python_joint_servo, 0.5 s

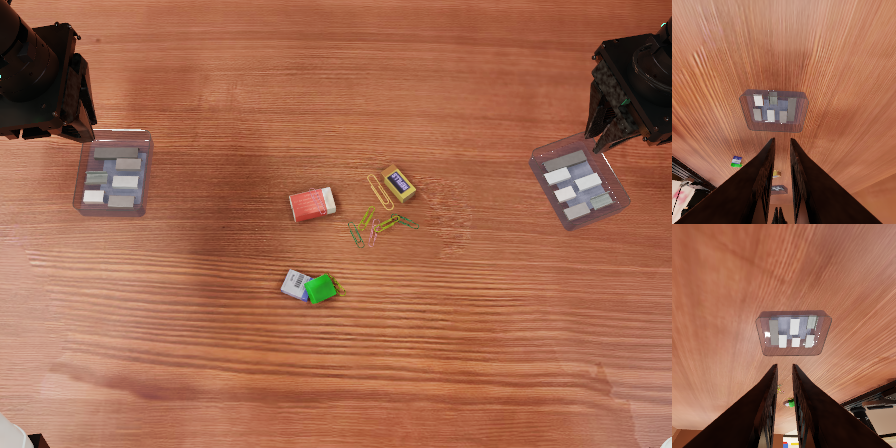R joints -4 119 94 -73 -12 62, 366 -246 84, -10 22 -97, -93 -38 1, 17. L joints 8 114 88 -66 13 -84, 364 263 86, -1 -22 -97, 100 3 -2, 19. Camera 12 15 701, 38 0 -92, 2 -100 1
right.servo_j([-0.071, 2.071, 1.647, -1.277, -0.206, 1.090])
right.gripper.move(0.017)
left.servo_j([0.131, 1.993, 1.529, -1.159, 0.230, -1.458])
left.gripper.move(0.019)

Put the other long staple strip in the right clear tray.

right.servo_j([-0.074, 2.013, 1.617, -1.272, -0.199, 1.087])
right.gripper.move(0.018)
left.servo_j([0.139, 1.944, 1.504, -1.172, 0.229, -1.451])
left.gripper.move(0.018)
